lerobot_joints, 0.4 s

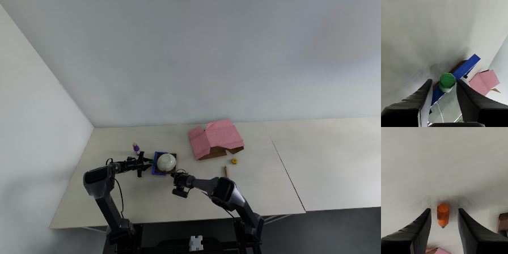R joints 62 125 -79 -30 47 -83, 293 12 21, 38 -14 -92, 33 94 0, 34. L joints 15 120 -54 -84 46 21, 403 253 35, 46 -62 -64, 73 -14 67, 32. Camera -76 10 987, 64 -4 -77, -4 -100 2
{"right_j1.pos": 61.5, "right_j2.pos": 124.6, "right_j3.pos": -79.2, "right_j4.pos": -29.6, "right_j5.pos": 47.5, "right_j6.pos": -82.6, "right_grip.pos": 34, "left_j1.pos": 15.4, "left_j2.pos": 120.1, "left_j3.pos": -54.1, "left_j4.pos": -84.2, "left_j5.pos": 46.3, "left_j6.pos": 21.1, "left_grip.pos": 32}

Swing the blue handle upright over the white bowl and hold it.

{"right_j1.pos": 60.9, "right_j2.pos": 124.3, "right_j3.pos": -77.8, "right_j4.pos": -30.2, "right_j5.pos": 45.8, "right_j6.pos": -82.2, "right_grip.pos": 34, "left_j1.pos": 13.9, "left_j2.pos": 121.6, "left_j3.pos": -55.3, "left_j4.pos": -86.1, "left_j5.pos": 44.7, "left_j6.pos": 22.3, "left_grip.pos": 31}
